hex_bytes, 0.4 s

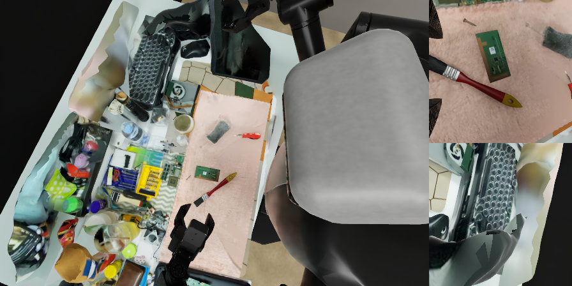R 20 638 563, -81 58 -2, -3 -1 100, 92. L -50 756 -72, 20 81 55, 89 9 -46, 62. Camera 866, 0 98 20, 100 0 0

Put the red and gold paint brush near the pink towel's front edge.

8008008008008008000008C0842A11561768AE4530
